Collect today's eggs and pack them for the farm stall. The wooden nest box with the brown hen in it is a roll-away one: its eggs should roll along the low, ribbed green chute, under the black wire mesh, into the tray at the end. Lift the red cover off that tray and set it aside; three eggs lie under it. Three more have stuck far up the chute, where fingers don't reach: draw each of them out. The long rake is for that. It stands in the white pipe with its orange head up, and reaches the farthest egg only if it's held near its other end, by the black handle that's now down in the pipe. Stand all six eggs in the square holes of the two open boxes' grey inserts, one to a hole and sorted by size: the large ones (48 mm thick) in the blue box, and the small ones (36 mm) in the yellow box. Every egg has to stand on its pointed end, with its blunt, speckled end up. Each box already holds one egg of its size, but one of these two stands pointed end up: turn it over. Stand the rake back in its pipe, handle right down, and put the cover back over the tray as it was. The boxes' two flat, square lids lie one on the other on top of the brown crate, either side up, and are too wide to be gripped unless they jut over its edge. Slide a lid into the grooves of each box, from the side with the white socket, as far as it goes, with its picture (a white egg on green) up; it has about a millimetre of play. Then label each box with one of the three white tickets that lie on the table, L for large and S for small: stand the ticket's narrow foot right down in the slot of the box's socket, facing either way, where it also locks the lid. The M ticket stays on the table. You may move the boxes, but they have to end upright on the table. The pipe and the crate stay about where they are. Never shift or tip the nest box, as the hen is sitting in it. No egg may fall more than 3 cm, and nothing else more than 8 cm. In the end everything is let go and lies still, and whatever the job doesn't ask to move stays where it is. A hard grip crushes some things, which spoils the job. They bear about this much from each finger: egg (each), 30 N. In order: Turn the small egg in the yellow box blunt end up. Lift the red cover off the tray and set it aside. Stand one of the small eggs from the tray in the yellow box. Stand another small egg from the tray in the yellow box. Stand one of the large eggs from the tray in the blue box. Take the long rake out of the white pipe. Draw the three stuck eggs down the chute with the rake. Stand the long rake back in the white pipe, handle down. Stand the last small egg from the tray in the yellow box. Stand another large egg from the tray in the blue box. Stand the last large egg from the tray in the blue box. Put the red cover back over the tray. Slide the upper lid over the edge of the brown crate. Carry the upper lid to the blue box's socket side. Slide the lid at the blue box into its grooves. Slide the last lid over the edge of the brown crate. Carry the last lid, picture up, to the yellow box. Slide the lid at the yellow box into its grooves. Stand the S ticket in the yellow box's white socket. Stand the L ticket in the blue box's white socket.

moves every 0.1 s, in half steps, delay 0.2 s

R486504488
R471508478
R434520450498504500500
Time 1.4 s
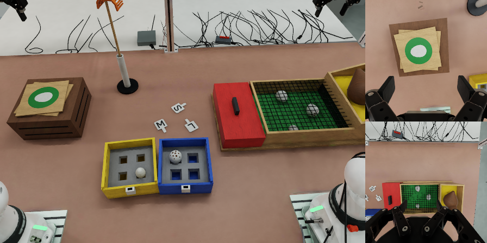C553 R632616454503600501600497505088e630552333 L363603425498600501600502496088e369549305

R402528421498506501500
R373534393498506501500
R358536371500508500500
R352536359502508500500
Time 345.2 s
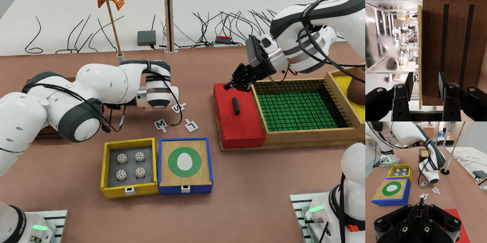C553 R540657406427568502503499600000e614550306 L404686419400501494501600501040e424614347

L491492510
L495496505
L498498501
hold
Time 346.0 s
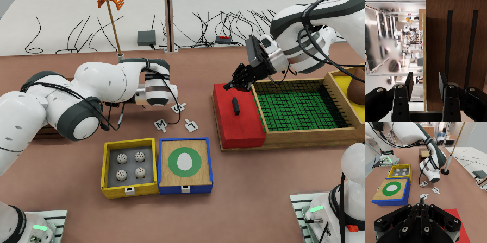C553 R540657405427568502503499600000e614550306 L403685421400500495500600500040e424614347

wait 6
L492500500
L485500500
L475500502
L466500504
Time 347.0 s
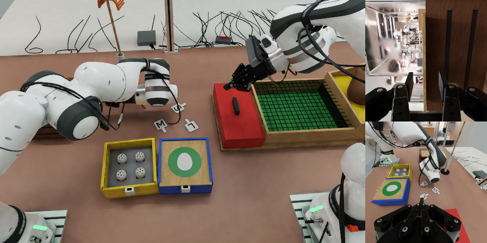C553 R540657405427568502503499600000e614550306 L402685421400500495500600499040e423613348

L460500502
L458500502
L461500500
L465498499
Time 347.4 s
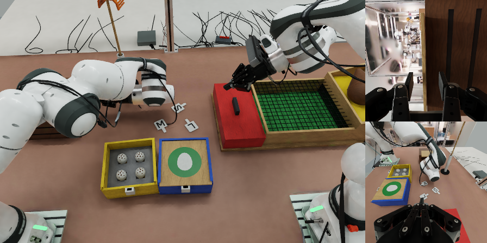C553 R540657406427568502503499600000e614550306 L398685422400499494499600498040e422611348

L473498499
L480498499504504499500
L487500501504504499500
L493500502504504499500
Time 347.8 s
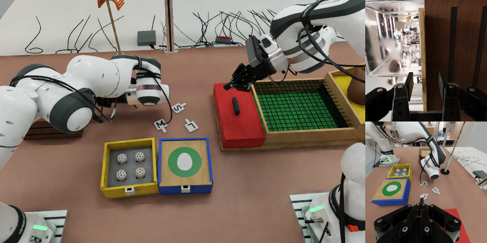C553 R540657406427568502503499600000e614550306 L393685421400499494500600498040e420608349

L495500503
hold
hold
hold
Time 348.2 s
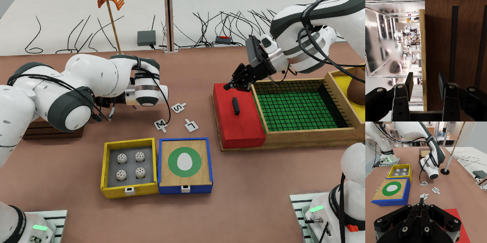C553 R540657405427568502503499600000e614550306 L393685421400500495500600498040e420607349

L500498502504500501460
L500498500502500500460
L502500500502500500460
L502500499500500500474
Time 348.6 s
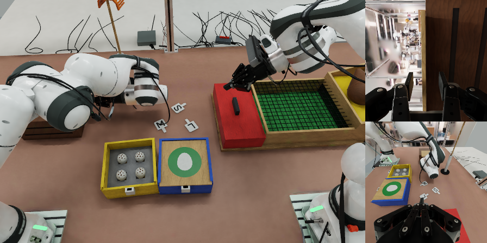C553 R540657405427568502503499600000e614550306 L392685422400500495500600500025e420607349

L502500499500500500489
L503502497500500500494
L503502497500498500494
L501502496500498500494
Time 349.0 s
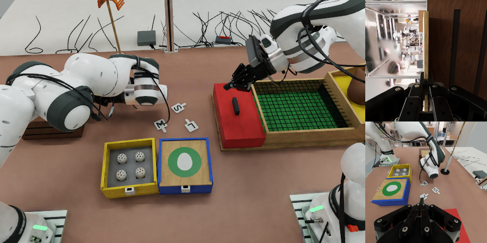C553 R540657405427568502503499600000e614550306 L392685422400500496500600500006e420606348

hold
hold
hold
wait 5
L506496500
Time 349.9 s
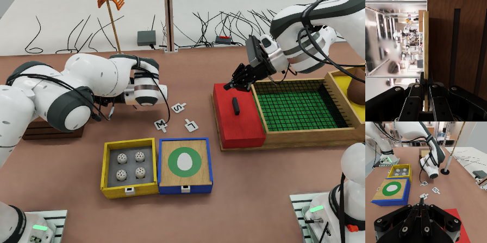C553 R540657405427568502503499600000e614550306 L392685421400500496500600500006e420606348

L510490501
L521470497498500500494
L534452494498502500494
L561422480491510502494
L583400466485516502494
L610378440475526502494
L626364421468534502494
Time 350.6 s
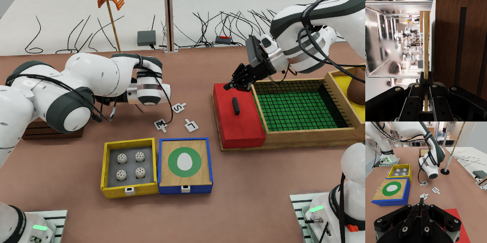C553 R540657405427568502503499600000e614550306 L401677418400500499500600498006e423601343

L629360407461540507494
L628360405458546510494
L617384400446546519494
L607408397435546527494
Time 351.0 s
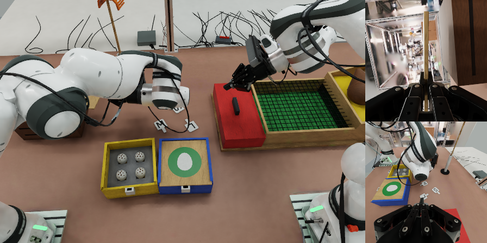C553 R540657405427568502503499600000e614550306 L423659403401501515498598479006e426589331

L596440392422546538494
L592462391414546544494
L592474389409546549494
L595478388407544550494
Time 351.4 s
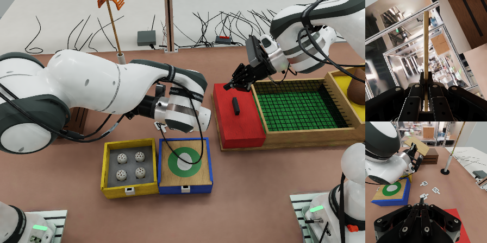C553 R540657405427568502503499600000e614550306 L439653386406498534480584449006e427581320

L593474386407544555494
L589472387411542556494
R491506485499498498500 L575470383416542563494
R482510473497498495500 L563470382421542568494
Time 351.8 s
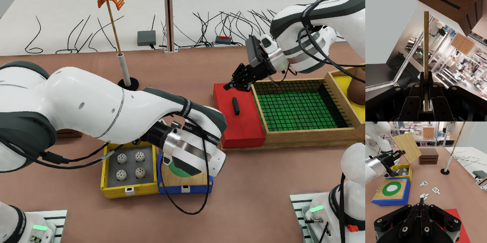C553 R540657405427568502503499600000e614550305 L453654364415498553451541423006e429578311

R462520439497498489500 L550470379427542576494
R443528409496498484500 L542472377430542581494
R426536380497500479500 L541472374432542582494
R415542363499500473500 L541474374434542582494
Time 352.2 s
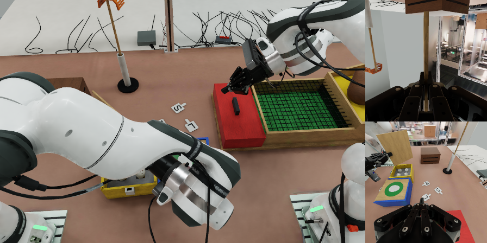C553 R533660396429571498501504600000e613550301 L462653340430496571431479431006e430576301

R413544356499500471500 L535480371437542583494
R413542356501500471500 L530488365439542584494
R414540360501500473500 L516512357449544586494
R412538362500498475500 L504534348455544586494
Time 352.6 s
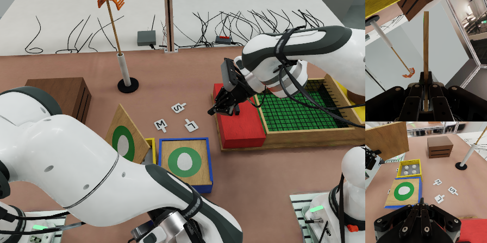C553 R521667376439579494500507600000e610552293 L466653320445497584437436457006e431576294

R411538364498498477500 L490562336465546588494
R404532366498496477500 L480584328471546590494
R394526365497494479500 L481594342477542583494
R383522367495494480500 L480596359481536576494
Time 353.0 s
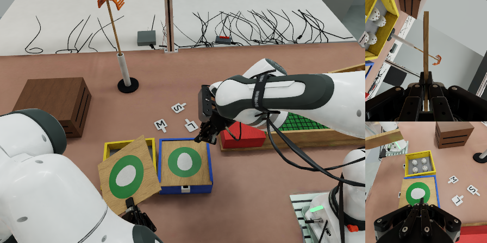C553 R510676352452588493502510600000e607555285 L464660295469499595465407487006e434579285

R383514377494494484500 L491590405486524556494
R384506388495494488500 L505582441490516539494
R401492419498494493500 L520574478494506523494
R418486442501494494500 L529572501495502511494
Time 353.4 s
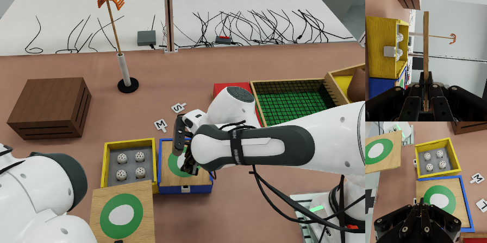C553 R497685328465593488503514599000e601559281 L458677276487499599496400498006e440591275

R437476471504494499500 L530570510497500505494
R447468489505494503500 L529568509
R453462496503494505500 L528554503
R455456497502494507500 L526540496
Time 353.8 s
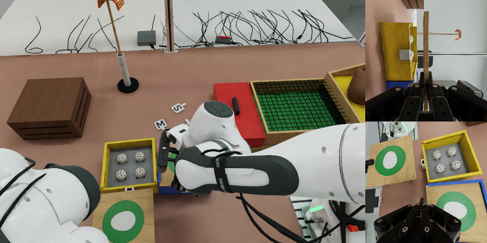C553 R493688323470595488504514599000e596562277 L458687279486498599500400499006e444598274

R454454494500494508500 L527524490
R454454494502494509500 L528512489
R461460492500494508500 L528504487497504497494
R475470494499496506500 L528502489
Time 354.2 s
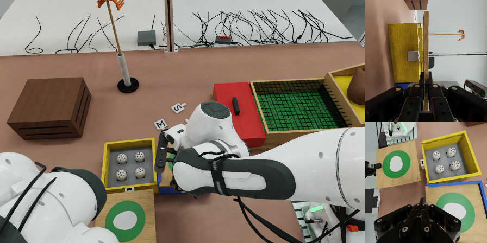C553 R491686324469594488503513599000e596563277 L458691279486498599501400499006e445601274

R490484498 L527502490
R500492498 L525502490
R505498497 L521502491
R505498495 L514502493
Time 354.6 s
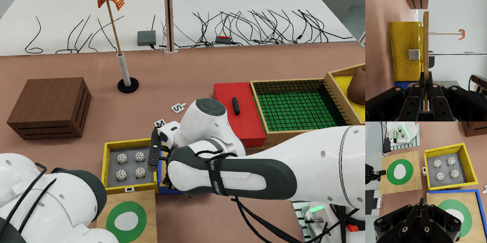C553 R487683324467594489501512599000e596563277 L459691279487499599500400499006e445601274

R505500495 L507502496
R505500495
R507502498
R506502500
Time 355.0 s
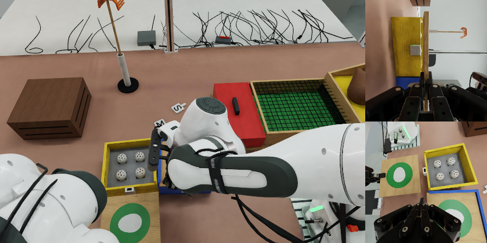C553 R487682323467594488501513599000e596562277 L461691278488501599499400500006e445602274

R506504500 L500496502
hold
hold
hold
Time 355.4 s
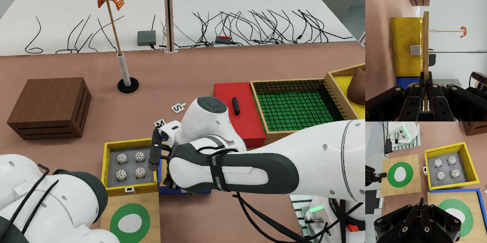C553 R488682323467594487501515599000e596562278 L461691278488500599500400500006e445602274

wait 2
L499500506
L498500510
L494500517
L490500522
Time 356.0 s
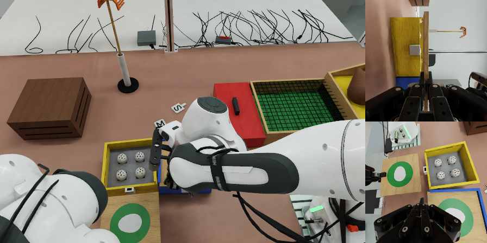C553 R488683323467594487501514599000e597562278 L461691278487500599500400500006e445602275

L486500530
L483498535500500498494
L482498537
L482496537
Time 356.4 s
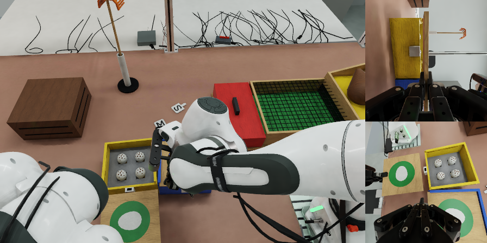C553 R488683323467594487501514599000e597562278 L460691281486499599501400499006e446602277

L484496531497504495494
L485496525498504493494
L487494517498504493494
L490494514498504493494
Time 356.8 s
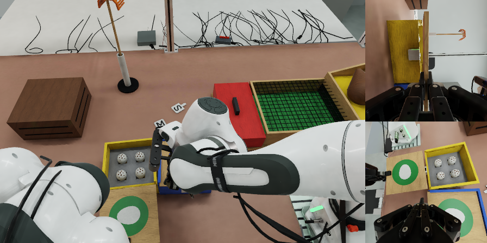C553 R488683323467594487501514599000e597562278 L459692284485498599503400499006e446602279

L493492511498504493494
L493492511498504493494
L493492511498504493494
L493492511498504493494
L494492509498504493494
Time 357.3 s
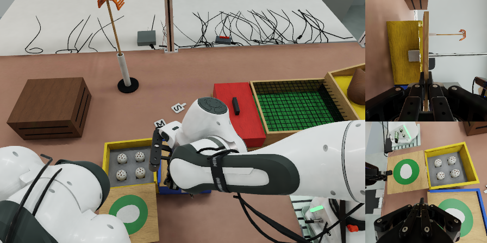C553 R488683323467594487501514599000e597562278 L459692285485499599502400499006e446602279

L496492507499504496494
L497492505
L499496504
hold
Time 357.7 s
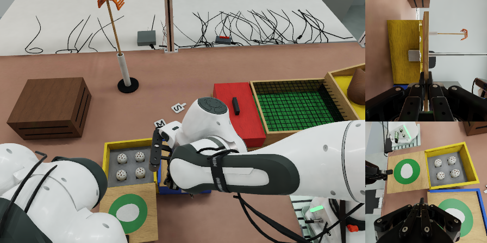C553 R488683323467594487501514599000e597562278 L458691286487500599500400500006e445599280

L500504500
L498506500
L499504498
L499504496
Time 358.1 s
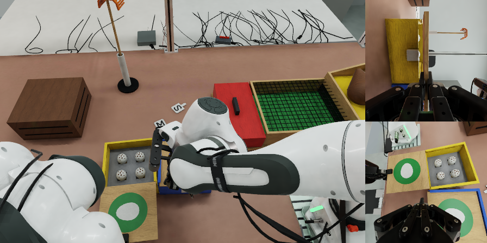C553 R488683323467594487501514599000e597562278 L458690287488500599499400500006e444598280

L499504496
L500504494
L500504494
L499502496
L499506496
L500508494
L499512496
L499518496
L499522496
L501524494
L501522494
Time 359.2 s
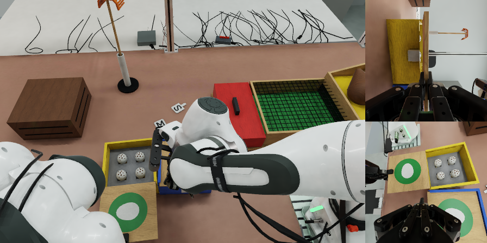C553 R488683323467594487501514599000e597562278 L458692287487500599500400500006e445599280

L504520493
L504516493
L503514495
L505512495
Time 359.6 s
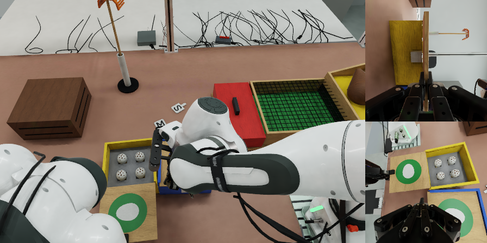C553 R488683323467593487501514599000e597562278 L458693287487500599500400500006e445600279

L505512495
L505512495
L505510495
L503510495
L503508495
L503506495
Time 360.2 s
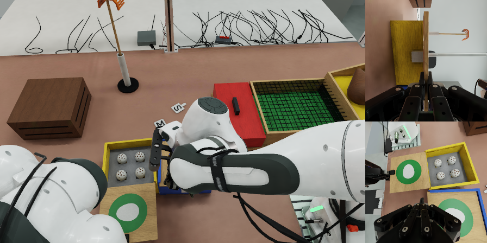C553 R488683323467593487501514599000e597562278 L458694287486500599500400500006e445601279

L503502497
hold
L502496500
L502496500
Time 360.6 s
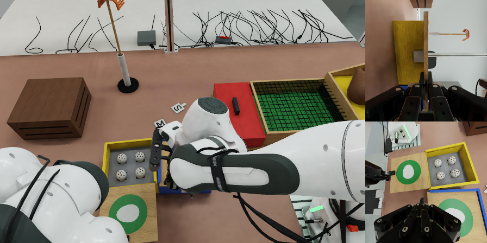C553 R488683323467593487501514599000e597562278 L458695286486500599500400500006e446602279

L502496500
L502496500
L502496500
L502496500
L502496500
L500496500
L500496502
L500496502
R493500513502494500500 L499496504
R486500523502486500500 L499496506
R470502554501472502500 L498496514
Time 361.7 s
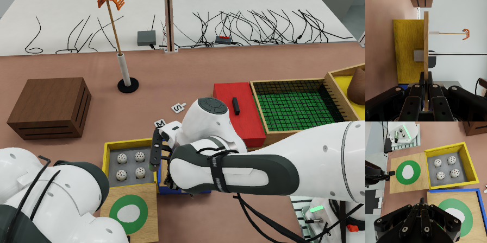C553 R488683323467594487500513599000e596562279 L458695286487500599499400500006e446602278

R455504579501458502500 L497496520
R439506608501446504500 L496494530
R427504624502438507500 L494494538
R421504630502434507500 L492496546500498500494
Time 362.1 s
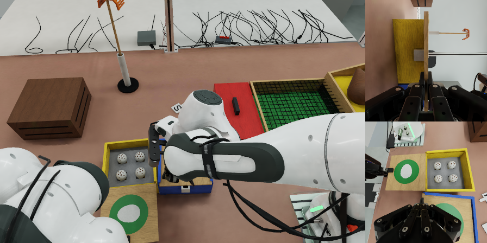C553 R485683332468593484481511598000e589565283 L459695286487500599499400500006e446602279

R417506629505430505500 L491496551
R413508628505430505500 L490496553
R413510628507428504500 L489494551
R414508633509428504500 L489494543
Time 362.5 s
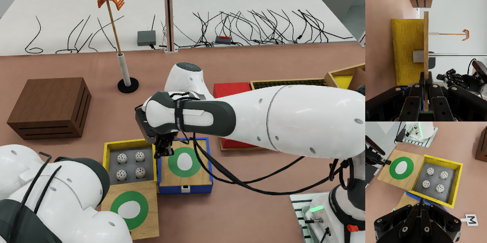C553 R475684352471592474448508585000e574573296 L458695290486499599500400499006e446602281

R416504635509428504500 L489492534
R423498633510432502500 L491492527
R428490628510436502500 L490492522
R440482606510450502500 L491494520
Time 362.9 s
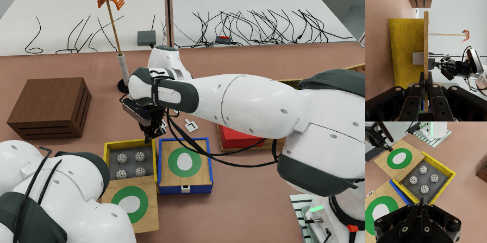C553 R465689369478592466421504561000e561588312 L458695293485498599500400498006e446602284

R451474587510460502500 L491494518
R466466559508476502500 L493494519
R477456540508486500500 L493494519
R486450530508494502500 L494494517
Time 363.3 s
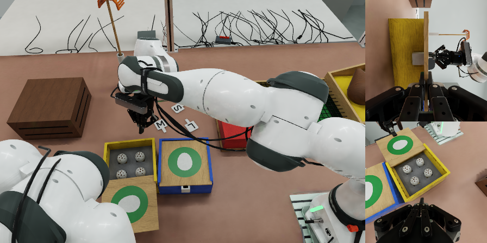C553 R458693380485592463409502542000e556602326 L458695294486499599500400499006e446601284

R491444527508496502500 L495494513
R495442528506500501500 L496496507
R499444529
R500450525
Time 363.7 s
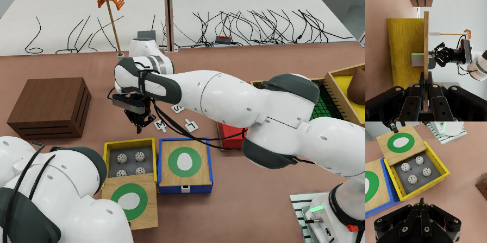C553 R457693381487592464408502539000e556606330 L457695296486500599499400500006e445598284

R502460515
R501476504
R501490496
R500502492
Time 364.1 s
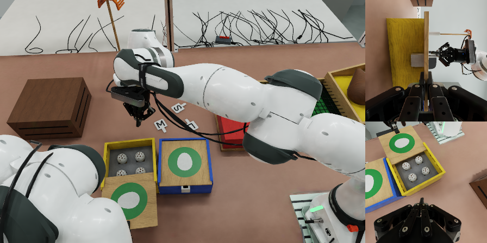C553 R457686385486593466408500539000e557605332 L457694296487500599499400500006e445597285

R500508494
R501508496
R502506500
R503506503
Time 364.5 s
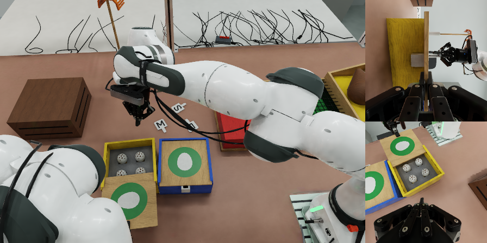C553 R456686384486593465408501539000e557604332 L457694296487500599499400500006e445597285

R503506503
R501504502
hold
hold
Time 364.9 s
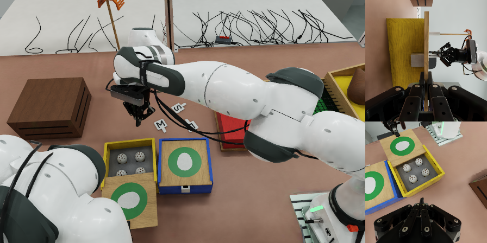C553 R457686384486593465408501540000e557604332 L457694296487500599499400500006e445597285

hold
R498508500 L501502496502498500524
R499512498 L501502496502498500524
R501526490 L501502496502498500524
R502538484 L499504496501500502515
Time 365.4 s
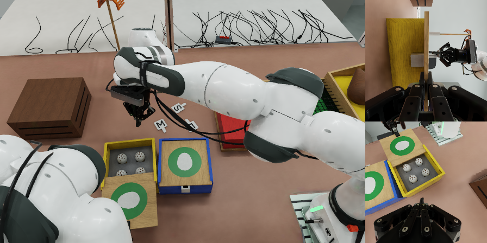C553 R457687383486593465408501540000e557604331 L457694296486499599499400499015e445598285

R502550478 L498506491
R501556473 L499508487
R501552473 L503506474
R499546473499496504500 L503504464
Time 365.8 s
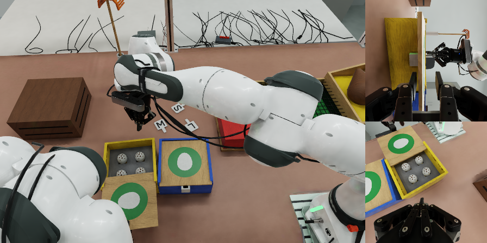C553 R458694380487593466409502541000e556604328 L457694295487498599499400498030e445599283

R496532474499496506500 L506502454
R493522478498498508500 L505502450
R492514482496498507500 L505504458
R492506483496498507500 L502504468
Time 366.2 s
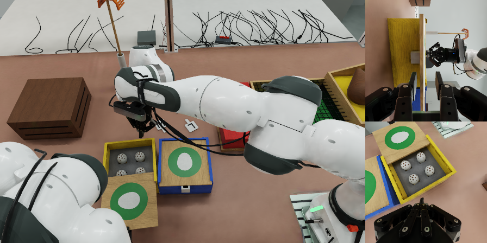C553 R459699377489594468408503540000e555604324 L458694289487498599499400498030e446601280

R490500489496498507500 L501504482
R490496491496500507500 L500504494
R489496493494500507500
R489496493494500507500 L497502503
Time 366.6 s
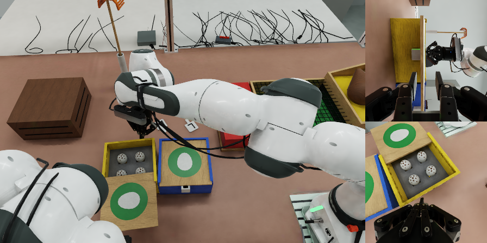C553 R459700376489594468408503539000e555604323 L459694285488498599499400498030e446602277

R489494493494500507500 L499504506496498501470
R493496496496498507500 L500504508496498501470
R496496499 L502506509496500501470
L503506511494500500484
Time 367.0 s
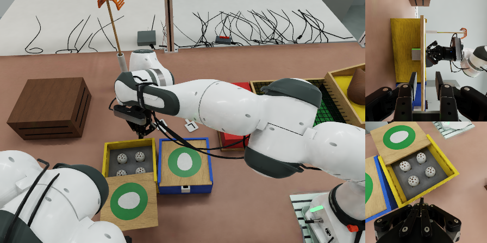C553 R458700375487593466408501539000e555604323 L459694285488498599500400498016e446602277

L503506511
R500496500 L503506511
L503506511
L503506511
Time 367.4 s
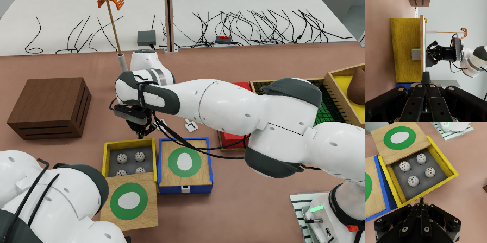C553 R458700375486593466408500539000e555604323 L459694285488498599500400498000e446602277

L503504513
L502502515
L501498521
L500496525
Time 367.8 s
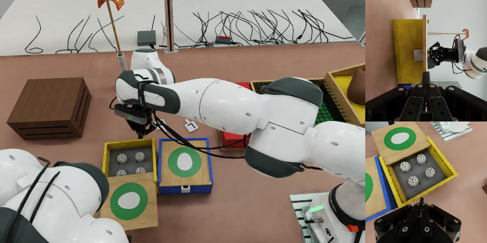C553 R458700376486593466408500539000e555604323 L459696287486499599500400499000e446602278

L497496534498506500500
L497494543498508500500
L499492553499508498500
L497488559499508498500
